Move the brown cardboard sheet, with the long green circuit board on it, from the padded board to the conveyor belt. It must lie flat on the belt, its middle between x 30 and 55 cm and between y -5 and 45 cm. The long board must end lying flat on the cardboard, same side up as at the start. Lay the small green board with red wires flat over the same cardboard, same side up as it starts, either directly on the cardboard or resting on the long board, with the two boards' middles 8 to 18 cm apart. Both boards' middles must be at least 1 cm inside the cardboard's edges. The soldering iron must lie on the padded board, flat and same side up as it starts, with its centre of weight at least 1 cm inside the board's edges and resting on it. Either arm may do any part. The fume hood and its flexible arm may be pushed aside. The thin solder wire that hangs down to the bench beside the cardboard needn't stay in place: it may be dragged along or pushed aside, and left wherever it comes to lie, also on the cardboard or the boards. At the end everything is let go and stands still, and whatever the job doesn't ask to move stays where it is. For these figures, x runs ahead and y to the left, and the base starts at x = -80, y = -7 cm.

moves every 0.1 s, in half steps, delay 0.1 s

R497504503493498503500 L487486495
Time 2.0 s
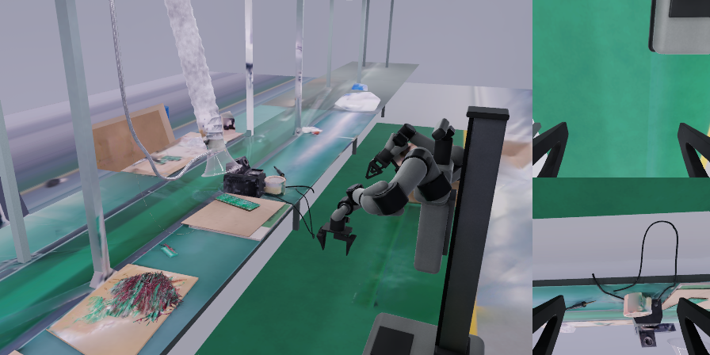C520 R613671738448583521458496409089e711664737 L565714643498600501591502458089e592628569

R491508509486496508500 L472470491
R486512517477496512500 L459456486
R484512523472494517500 L455454483
R482512523469494518500e488540497 L459456481e518454501
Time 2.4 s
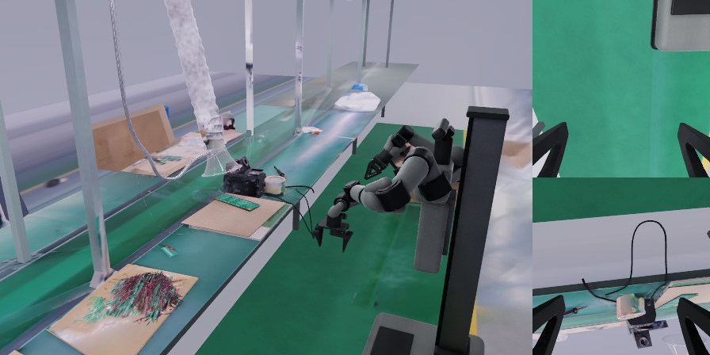C520 R611674738443582508463483409089e711666737 L561709642498600502590503457089e593625569

R479512522469494518500e481544497 L460456483e517454503
R477504521468492521500 L453452484
R477504521468492521500 L454452486
R478506519469494518500 L454458481
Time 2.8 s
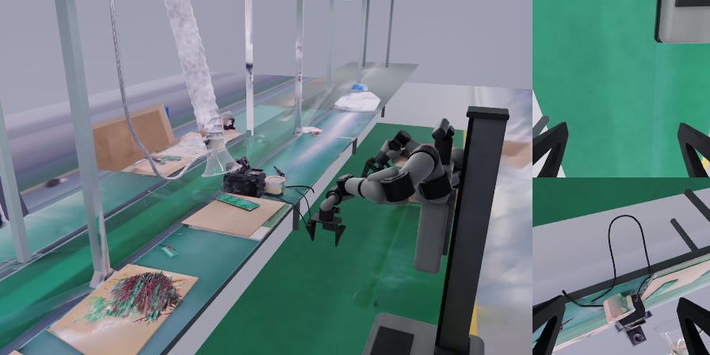C520 R607678741434574485472458414089e708674736 L553702639498600501590502457089e596618568

R477506517470494520500 L452460480
R476504515468492521500 L453464479
R475506513467494519500e474526501 L453466477
R475502513469494518500e474520501 L455470478504484500500
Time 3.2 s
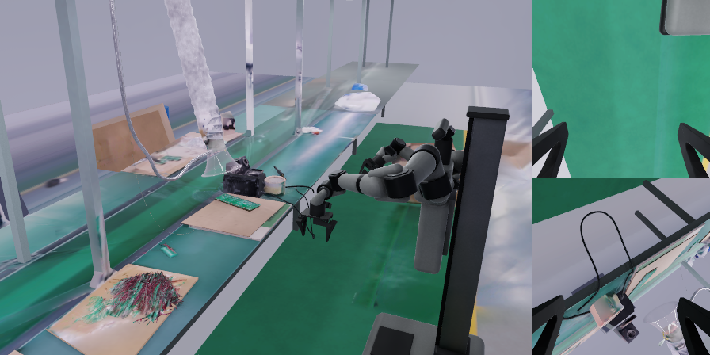C520 R603680743427559465484436425089e702681736 L544695635498600501590502457089e597616568

R474504511467492519500 L456472480506470499500
R470508511470492516500 L456476480507464501500
R467504508474492511500 L452478482508462503500
R449506503493490494500e474458545 L457482487510462502494
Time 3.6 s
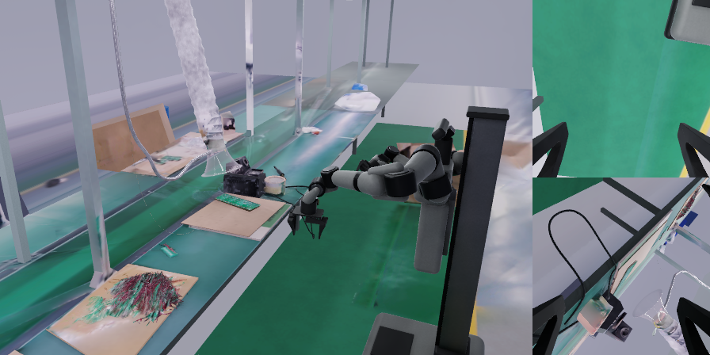C520 R597682744425542449496420441089e695685737 L536691630497600504597503476089e597616568

R436510498511490480500e478412573 L459486486509464500494
R454504501516492482500 L472492491506476499500
R454498496514492483500 L473492493507478501500
R442508489514492476500 L469492490507472501500
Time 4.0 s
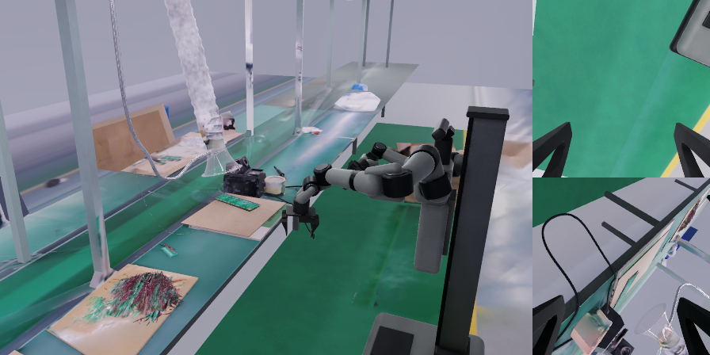C520 R587684742433549445493421439089e689674747 L529689627496600508600504497083e595616569

R448504491517492479500 L468492488505474502500
R445482494519494483500e446396540 L468494488507474501500
R439486486519492478500e425402529 L464494488509470500500
R452482491519492483500 L468494488507476501500
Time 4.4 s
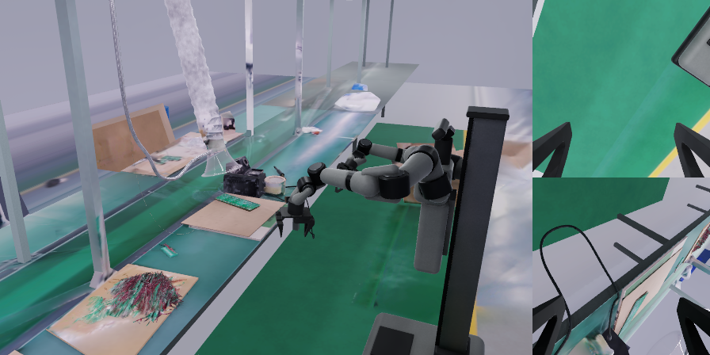C520 R577687737447563444484427433089e679658754 L523688624493599511599505516083e593618570

R452458491519492485500 L468494488507474501493
R458462475518488477500 L460494485509464500493
R474454466519492474489 L452492480509460500494
R481434473521500479488 L454496481509462500500
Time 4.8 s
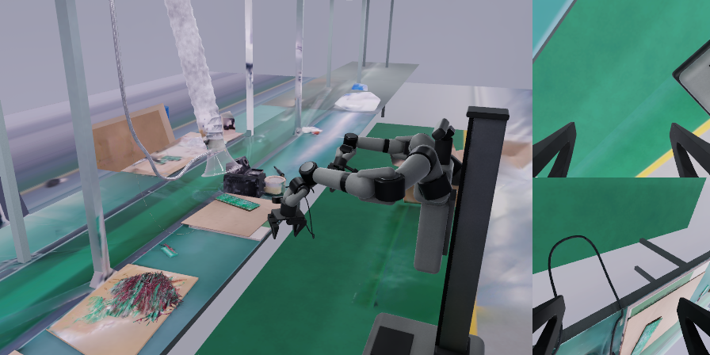C520 R570684732464578449477440424087e666644755 L515687620489599514593505537076e590621572

R508430483524510480470 L457498482511462500500
R526434489526518480476 L457496482511462500500
R524456496517512488489 L474498490506478499500
R528456505514512492478 L483500497504484500500
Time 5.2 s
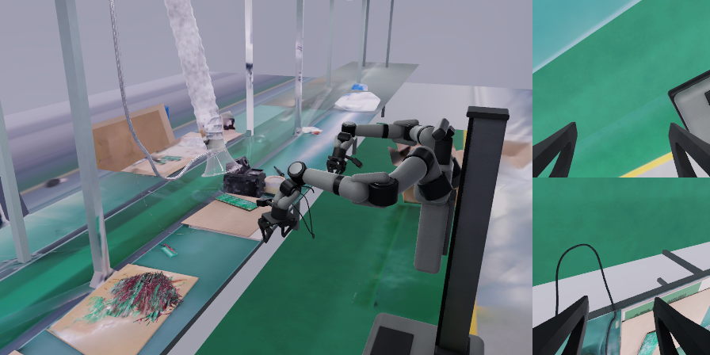C520 R572673725475589462466455417051e664625753 L507686615485598516580503560074e586624574

R545460502514514487478 L481498497506482499500
R553452496518512486488 L476496491506480499500e490498517
R545448502517512488482 L487496495504488498500e495490513
R543462503513512490482 L493492505
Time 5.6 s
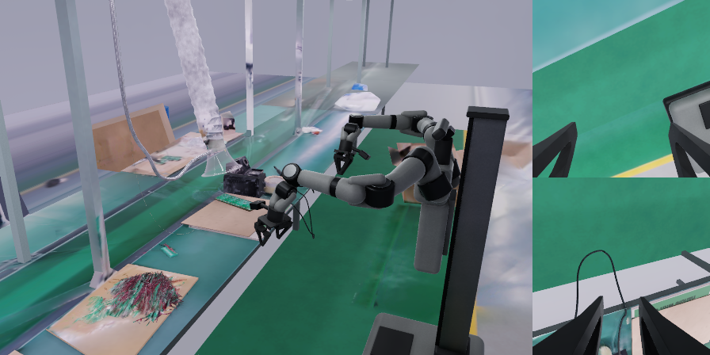C520 R580664724481594473456467416023e670615750 L503688612484597516572500569074e584626576

R536472502509510491492 L496488511
R529478502508508494500 L497492503
R523480503507506495500 L498494501
R515488504505506496500 L498494501
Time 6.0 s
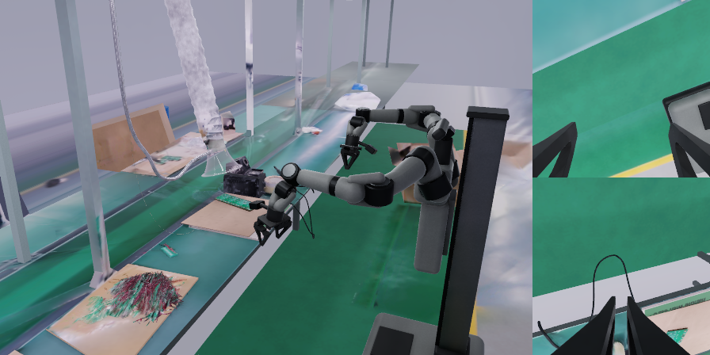C520 R587659723485597480451475417009e676610747 L503687613484597516572500569074e584625577

R513492505503506497491 L499494503
R514494502503504497491 L499496503e504484505
R512492503503504497500 Le504484505
R511492504503504497500
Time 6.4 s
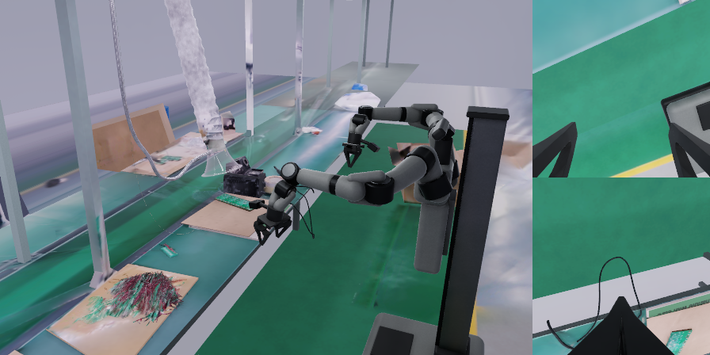C520 R589657723486597482449478417000e678608746 L503687613484597517572500569074e584624577

R512492503503504497500
R512494503503504497500
R511494504503504497500
R508496503
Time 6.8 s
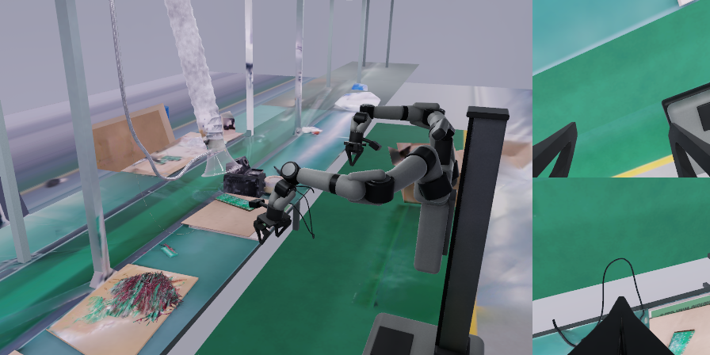C520 R591655723488598484448480417000e679607745 L503686614484597517572500569074e584623578

R503498503
R503502503
R502502505
R502502505
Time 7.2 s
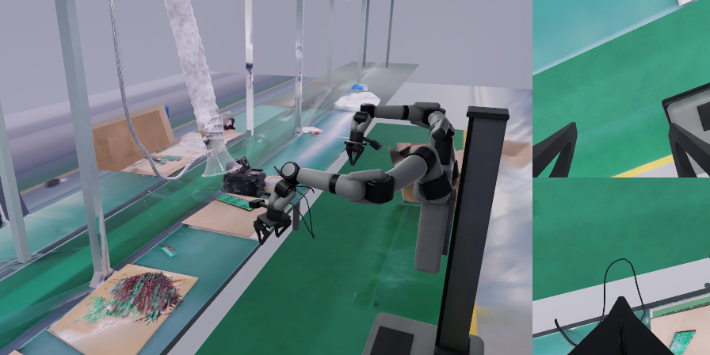C520 R591655723488598484447481417000e680607745 L503686614484597517572500569074e584623578

R502502505
R502502504
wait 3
B504502501
B509504501
B514506500
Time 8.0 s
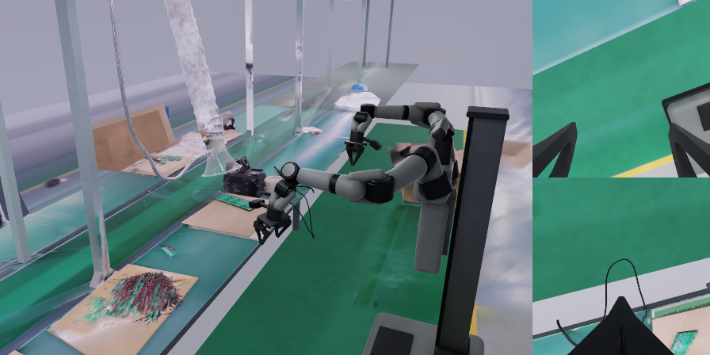C520 R592655723489598485447481418000e679607745 L503686614484597517572500569074e584623578

B517507500
B518507500
B518507500
B518507500
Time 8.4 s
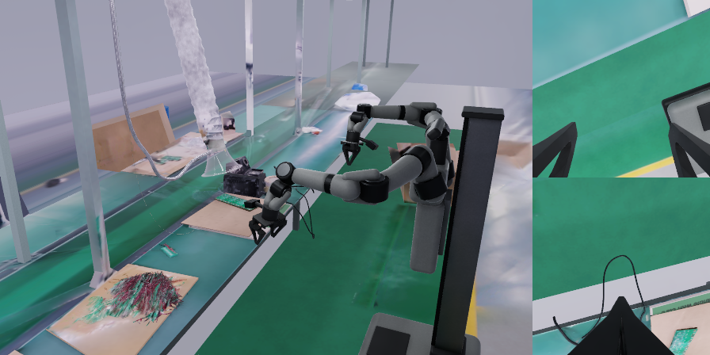C520 R587655724489598485446481418000e675607745 L498686614484597517572500569074e580623578

B518507500
B518507500
B518508500
B518508500
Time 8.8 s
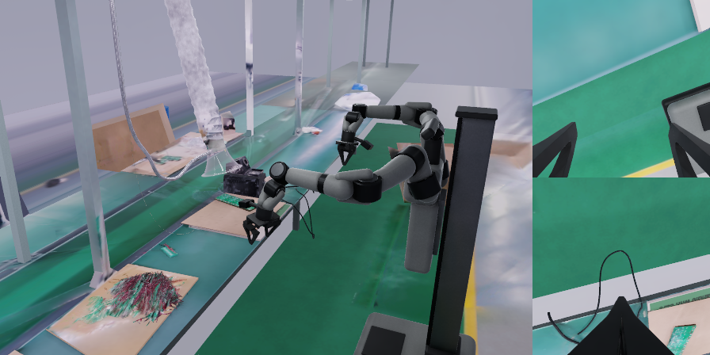C520 R582655724489598485446481418000e670607746 L493686614484597517572500569074e575623578

B518508500
B518507500
B518507500
B518507500
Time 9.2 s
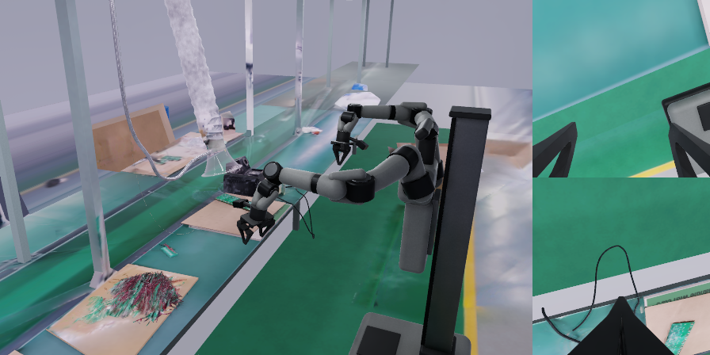C520 R577655724489598485446481418000e665607746 L488686614484597517572500569074e570623579

B517507500
B517507500
B517507500
B518508500
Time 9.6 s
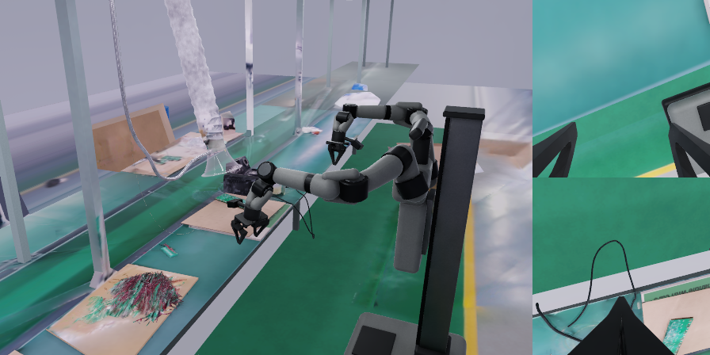C520 R572655725489598485446481418000e660607746 L483686615484597517572500569074e565623579

B518508500
B518508500
B518507500
B518507500
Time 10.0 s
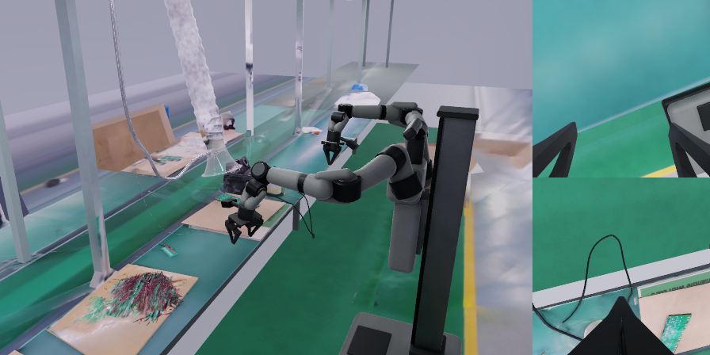C520 R567655725489598485446481418000e655607747 L478686615484597517572500569074e560623579

B518507500
B518507500
B518508500
B518508500
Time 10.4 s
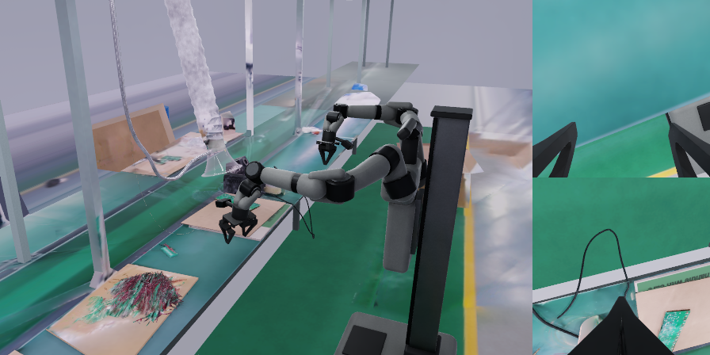C520 R562655725489598485446481418000e650607747 L473686615484597517572500569074e555623580

B518508500
B518507500
B518507500
B518507500
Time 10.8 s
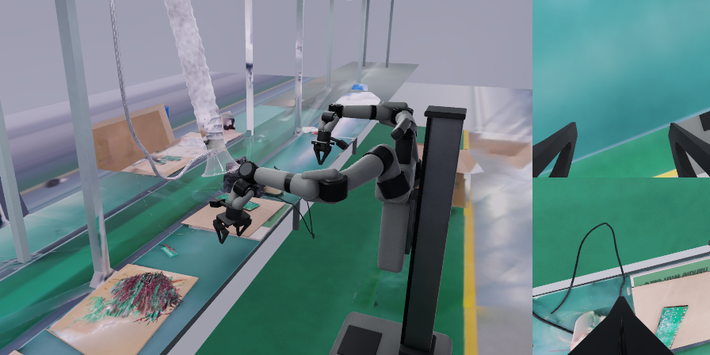C520 R557655725489598485446481418000e645607747 L468686616484597517572500569074e550623580

B518507500
B518508500
B518508500
B518508500
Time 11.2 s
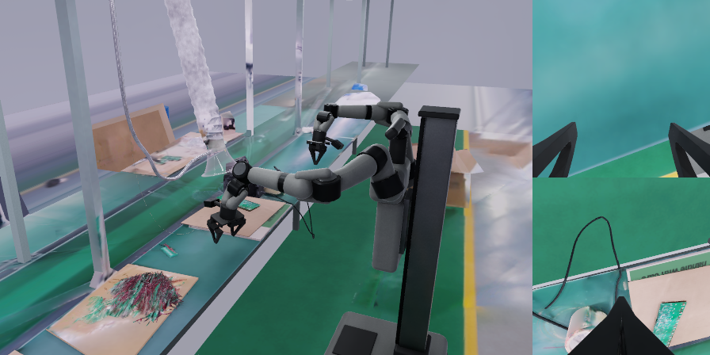C520 R552655726489598485446481418000e640607747 L463686616484597517572500569074e545623580

B518507500
B518507500
B518507500
B518507500
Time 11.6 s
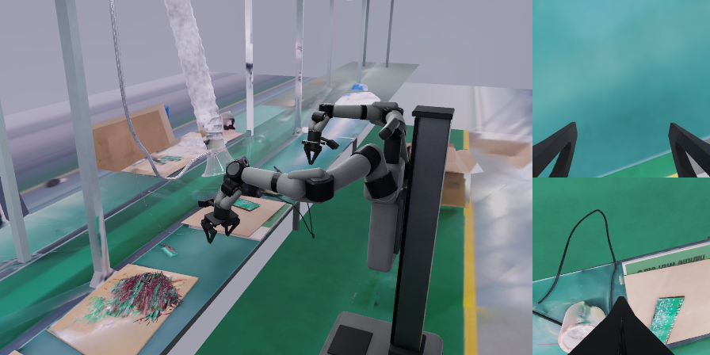C520 R547655726489598485446481418000e635607748 L458686616484597517572500569074e540623580

B518507500
B517507500
B517508500
B517508500
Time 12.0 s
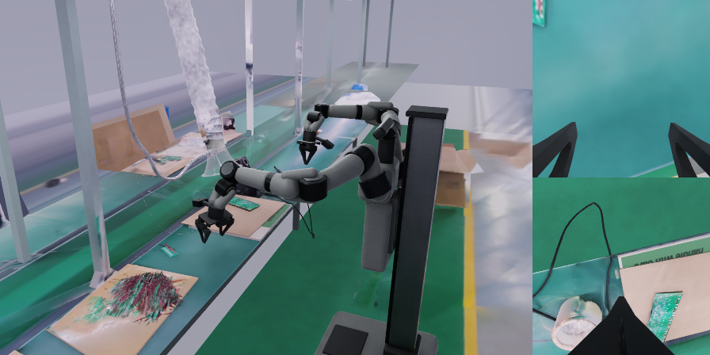C520 R542655726489598485446481418000e630607748 L453686616484597517572500569074e535623581

B518508500
B518507500
B518507500
B518507500
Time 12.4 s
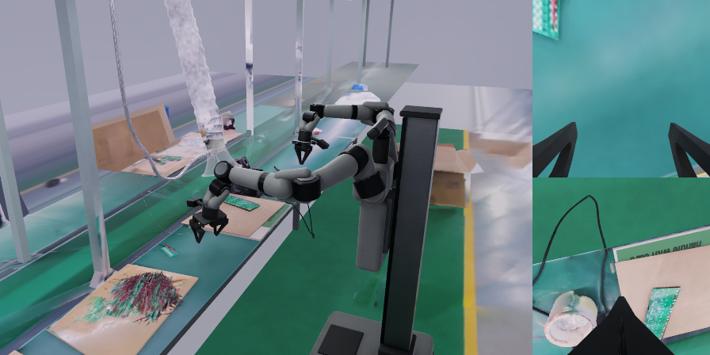C520 R537655726489598485446481418000e625607748 L448686617484597517572500569074e530623581

B518507500
B518508500
B518508500
B518508500
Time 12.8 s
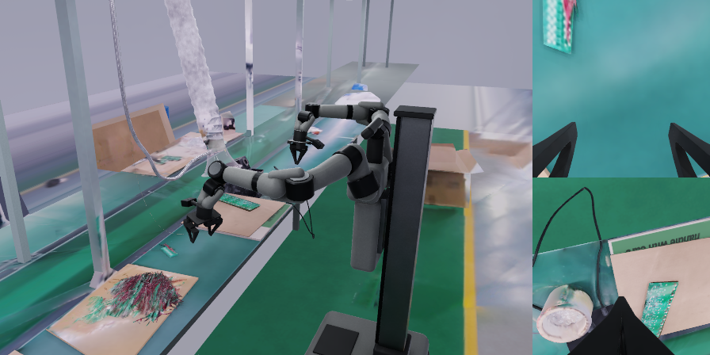C520 R532655727489598485446481418000e620607749 L443686617484597517572500569074e525623581

B518507500
B518507500
B518507500
B518507500
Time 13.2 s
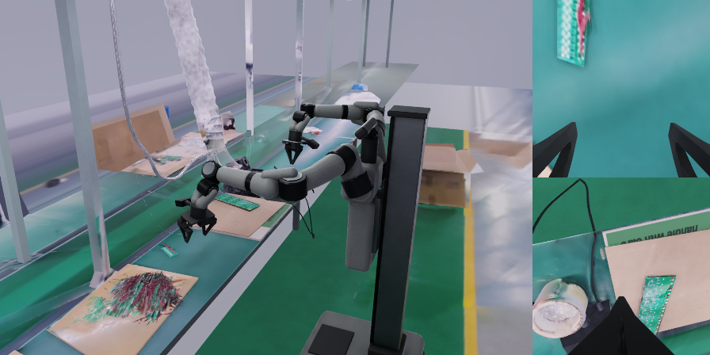C520 R527655727489598485446481418000e615607749 L438686617484597517572500569074e520623581

B518507500
B518508500
B518508500
B518508500
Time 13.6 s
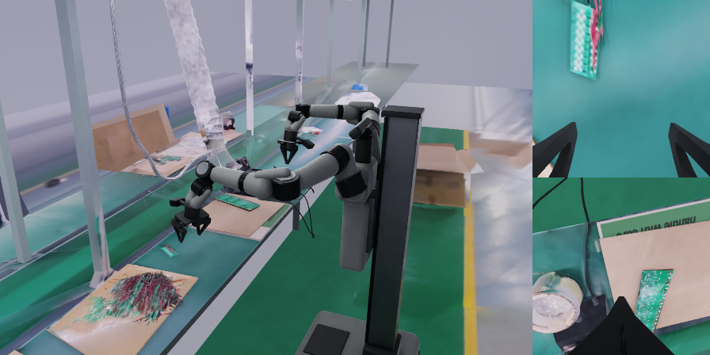C520 R522655727489598485446481418000e610607749 L433686618484597517572500569074e514623582

B518507500
B518507500
B518507500
B518507500
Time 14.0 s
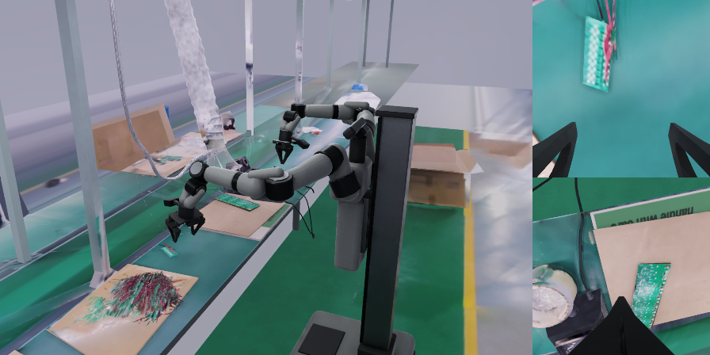C520 R517655728489598485446481418000e605607749 L428686618484597517572500569074e509623582

B518508500
B518508500
B517508500
B518507500
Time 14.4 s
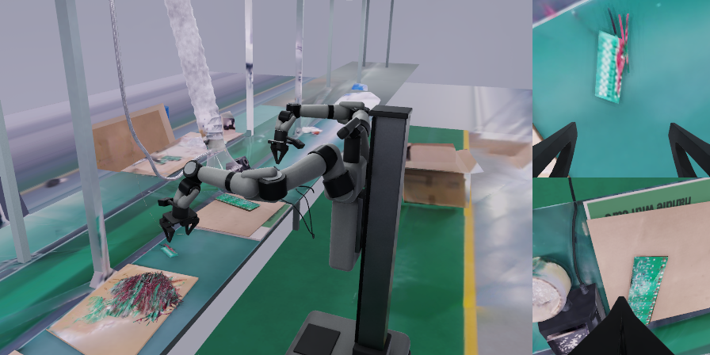C520 R512655728489598485446481418000e600607750 L423686618484597517572500569074e504623582

B518507500
B518507500
B513505500
B508504500
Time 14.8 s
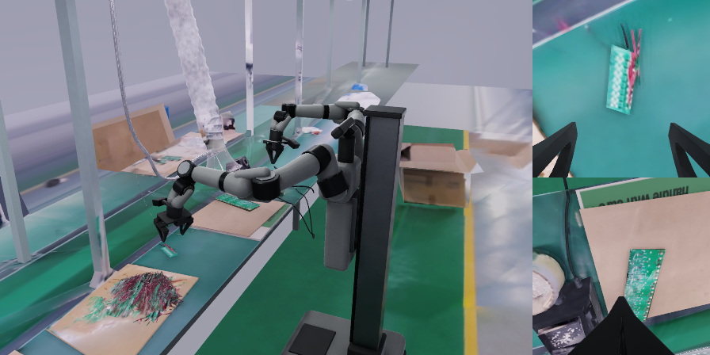C520 R507655728489598485446481418000e595607750 L418686618484597517572500569074e500623583

hold
hold
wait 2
L494518507501504502500
L490536513
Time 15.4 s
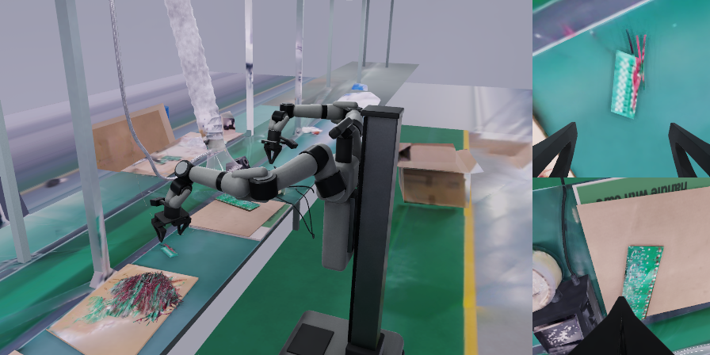C520 R505655728489598485446481418000e594607750 L416686619483597517572500569074e498624583

L489554520500506500500
L489560520499508498500
L491538515
L497528508
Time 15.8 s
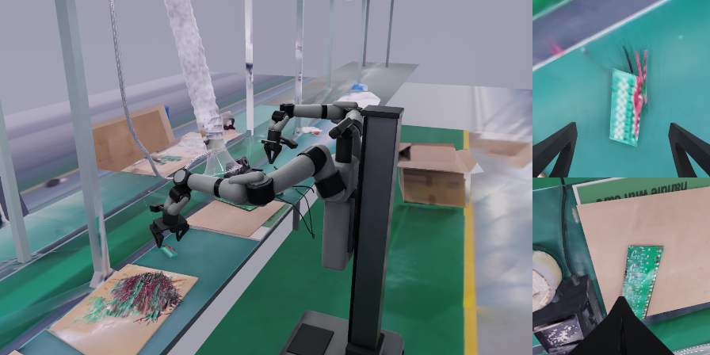C520 R505655728489598485446481418000e594607750 L413695622483597518575501566074e495628585

L498530505
L499532503
L500530500
L500522500
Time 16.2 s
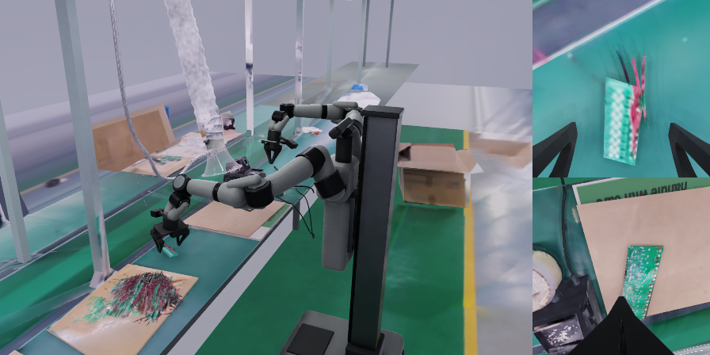C520 R505655728489598485446481418000e594607750 L413700623484597518576500565074e494631586

L497518499
L498516501
L498514501
L500514500
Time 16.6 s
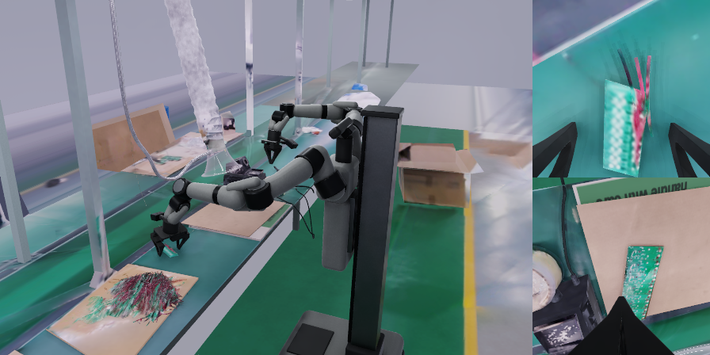C520 R505655728489598485446481418000e594607750 L413703623484597518576501565074e494632586

L500520500
L502522499
L500500500 B500500500
L500500500
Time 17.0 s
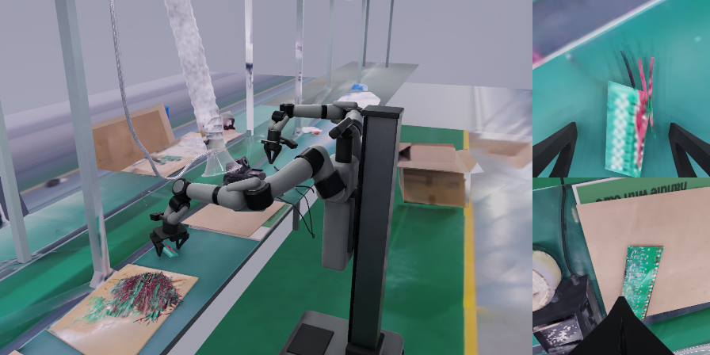C520 R505655728489598485447481418000e593607750 L413703623483597518575501566074e494632586

hold
L503506501
L503504501
L502506499499502498460
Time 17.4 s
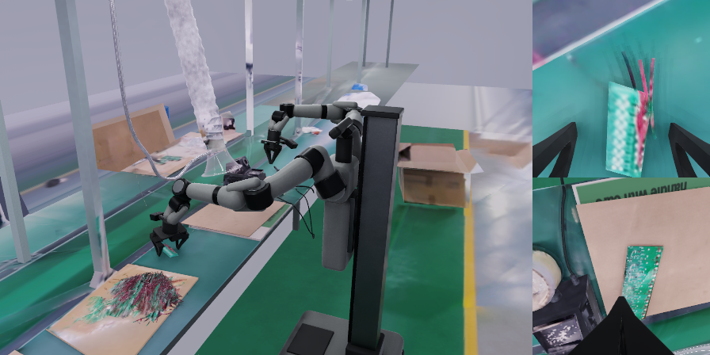C520 R505655728489598485447481418000e593607750 L412703623483597518575501566074e494632586

L503510501499502498460
L504510498499502498460
L503508497499500498461
L503508497499500498471
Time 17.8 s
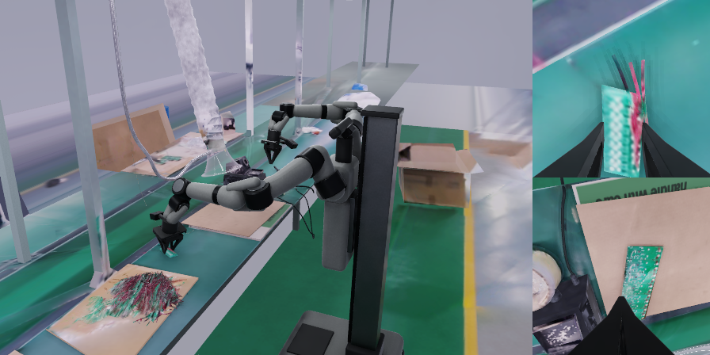C520 R505655728489598485447481418000e593607750 L412703624483597518576501565030e494632586

L503508497499500498471
L505508496499500498471
L503508497
L503508497
L503508497
L503508497
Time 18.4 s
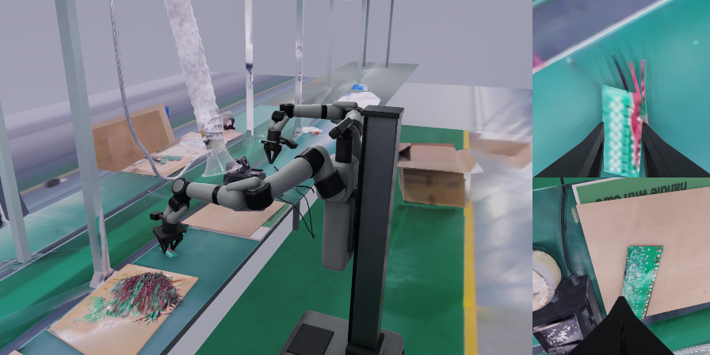C520 R505655728489598485447481418000e593607750 L412703623483597518576501565030e494632586

L503506497
L505482498
L506460499
L514434518499504498490
L516414532501510502490
L521426548502524505490
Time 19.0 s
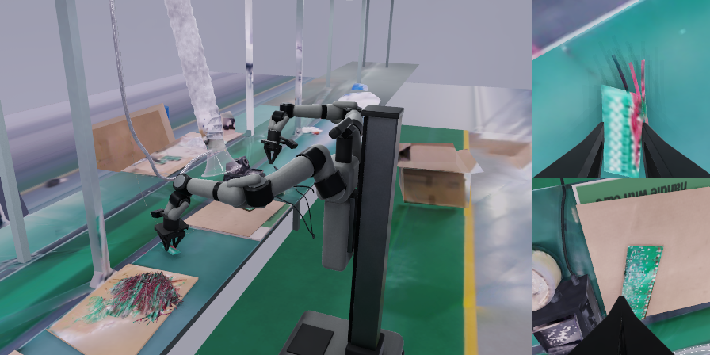C520 R505655728489598485447481418000e593607750 L415698624487598517577499564030e495629586

L526454545502534504490
L534478548501540502490
L538484556501540502490
L538480562503540503490
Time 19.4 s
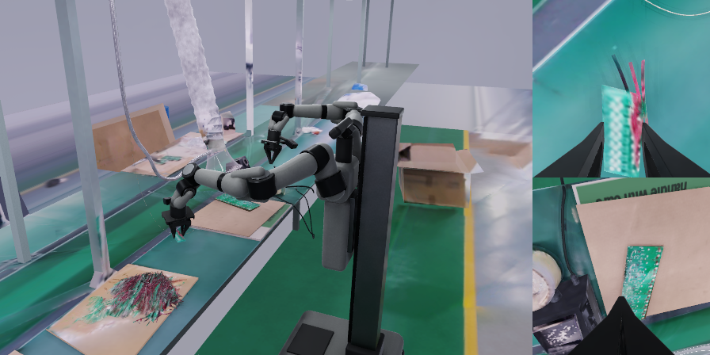C520 R505655728489598485447481418000e593607750 L422692633491598520589499545030e497624585

L536478561503540503490
L538482557502538504490
L541484558502540504490
L541484563502540504490
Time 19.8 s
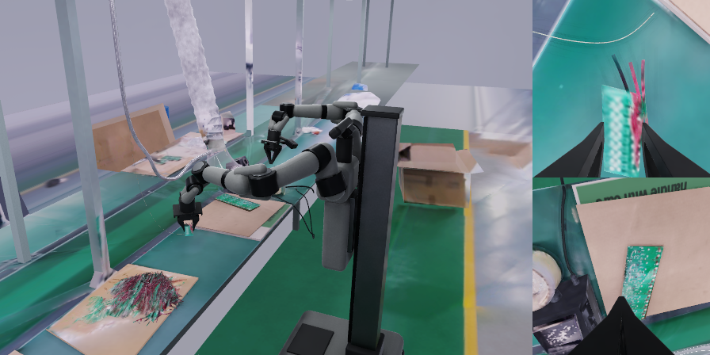C520 R505655728489598485447481418000e593607750 L430691644497597523598499519030e498622584

L539484559501540502490
L541484563501540502490
L544484566503542501490
L545484568503542503490
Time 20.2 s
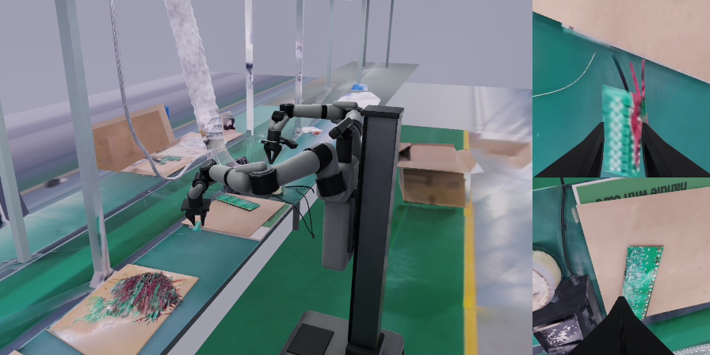C520 R505655728489598485447481418000e593607750 L438691654503597523600498491030e498621585

L543486562502540504490
L544486564501540502490
L544486566503542501490
L544486566503542501490
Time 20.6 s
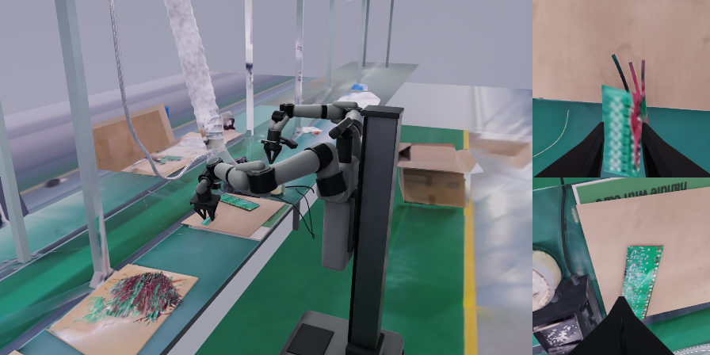C520 R505655728489598485447481418000e593607750 L446690665510597522594499465030e497621588

L548488564501542502490
L548488564501540502490
L546486565503542501490
L545488563503542501490
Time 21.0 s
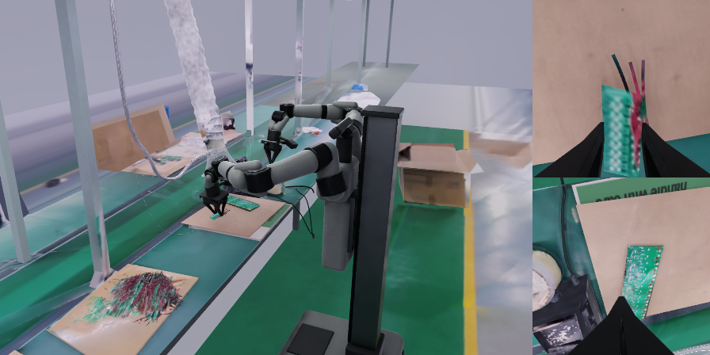C520 R505655728489598485447481418000e593607750 L455690677516597518580499440030e494622593

L542488560503540501490
L533494551501538502490
L528496543501536502490
L522514536503524501490
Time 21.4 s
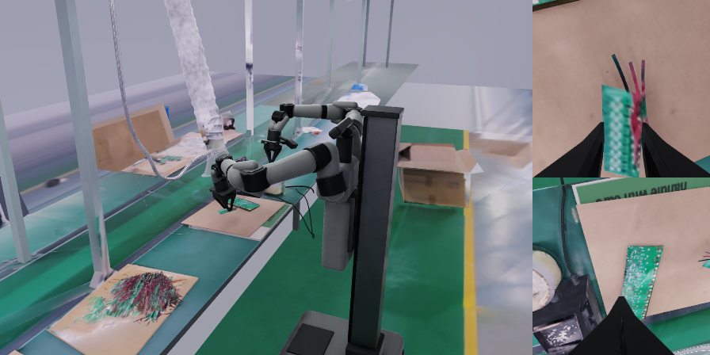C520 R505655728489598485447481418000e593607750 L463690687520597513560499420030e492624599

L521532532503510501490
L512540521
L503538512
L494526507
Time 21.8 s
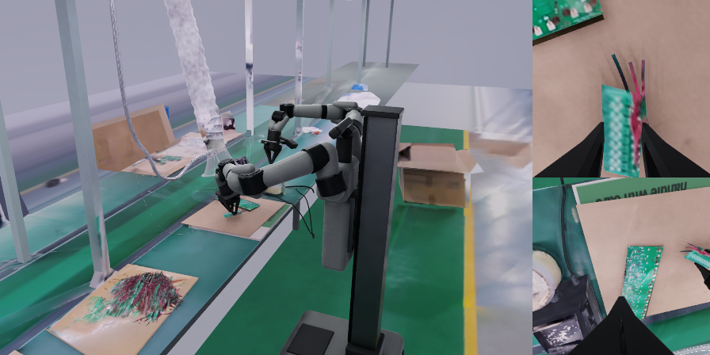C520 R505655728489598485447481418000e593607750 L467697691522597512553498415030e490628602

L496518506
L500504509
L499502507
L499502507503500501521
L499502507503500501521
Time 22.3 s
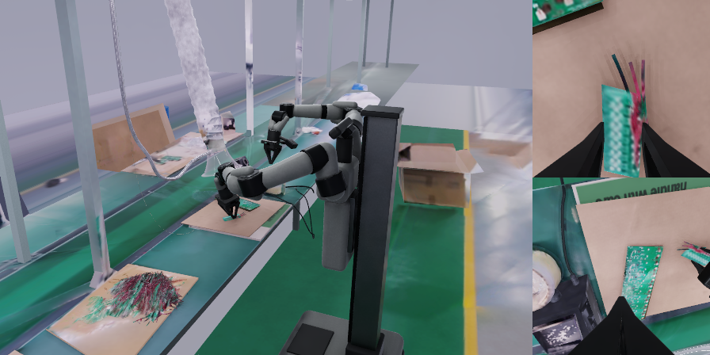C520 R505655728489598485447481418000e593607750 L466700691521597512553498415030e490629602

L499500507503500501523
L499496507503500501509
L502482504503500501505
L503468503
